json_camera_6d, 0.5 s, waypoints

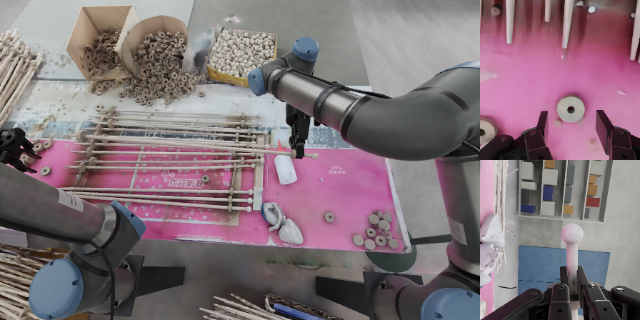R 173 -18 645, -7 90 -43, 8 -42 -90, 10. L -725 15 785, 8 43 90, 6 90 -43, 48. Camera 748, -4 -43 -90
{"right": {"position": [0.173, -0.018, 0.645], "rotation": [0.994, 0.102, 0.042, 0.081, -0.422, -0.903], "gripper": 0.010}, "left": {"position": [-0.725, 0.015, 0.785], "rotation": [0.995, -0.090, -0.041, 0.064, 0.899, -0.433], "gripper": 0.048}}

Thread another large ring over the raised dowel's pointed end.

{"right": {"position": [0.173, -0.018, 0.644], "rotation": [0.994, 0.102, 0.042, 0.081, -0.423, -0.903], "gripper": 0.000}, "left": {"position": [-0.731, 0.023, 0.799], "rotation": [0.997, -0.071, -0.001, 0.063, 0.897, -0.438], "gripper": 0.048}}
